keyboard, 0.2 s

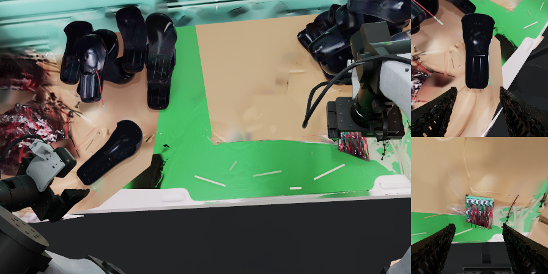R 212 805 301, 0 100 -6, 100 0 -5, 80. L -332 805 227, 51 76 40, 65 -4 -76, 73. Camera 850, -9 93 36, 100 9 0

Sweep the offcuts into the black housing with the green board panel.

R> f7 w1 k1 x1 L> d2 f5 w3 i1 l1 x1
